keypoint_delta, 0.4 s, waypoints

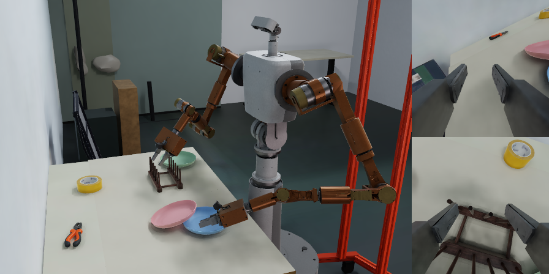R -226 775 1804, -55 77 -33, -58 -7 81, 58. L -8 759 1231, -93 35 -5, 7 32 95, 29. Camera 906, 0 34 94, 100 0 0

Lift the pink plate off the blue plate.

R516498471537503489504485436 L476483479527527549491499563
